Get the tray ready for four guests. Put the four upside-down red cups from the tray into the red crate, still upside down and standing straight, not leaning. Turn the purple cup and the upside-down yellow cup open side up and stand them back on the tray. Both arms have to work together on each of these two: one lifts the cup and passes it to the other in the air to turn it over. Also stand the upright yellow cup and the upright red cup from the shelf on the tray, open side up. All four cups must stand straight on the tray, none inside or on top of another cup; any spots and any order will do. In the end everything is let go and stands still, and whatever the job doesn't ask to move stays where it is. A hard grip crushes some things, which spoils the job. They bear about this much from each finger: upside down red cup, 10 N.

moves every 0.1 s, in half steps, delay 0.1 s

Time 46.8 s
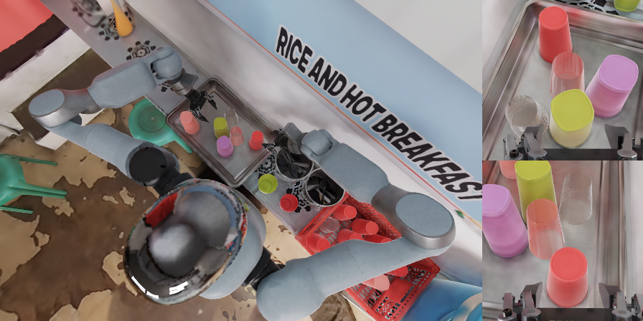C577 R520748330455582535561499579061e593634242 L467743353541589478453500412068e362665321

R479530517500500500507 L517534492500500500511
R463552526499500502505 L525558481499500502508
R459564532e496582541 L530570477
R466556525e501582527 L523560474
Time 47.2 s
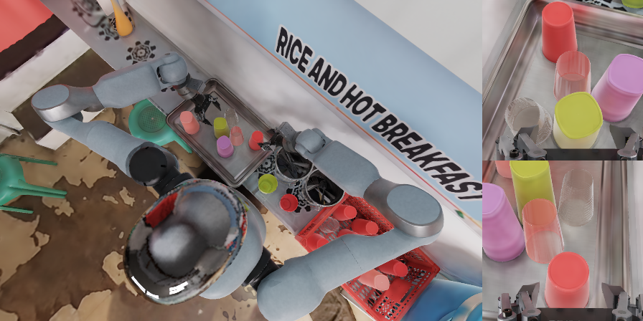C577 R516755333456582535561499579067e592640247 L472751352542589480454501411078e363663325

R472540520 L514542480
R487518513 L507522490
R494506505 L502508494
hold
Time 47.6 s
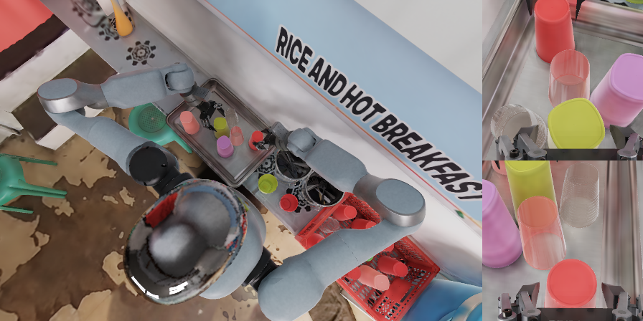C577 R512762336455582535561500579067e591650251 L475758349541589479453500412078e366662329

hold
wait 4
R500500500500500500482 L501502498500500500470
R499502502501500498482 L501502498498500499470
R499502502501500498487 L499502497498500499478
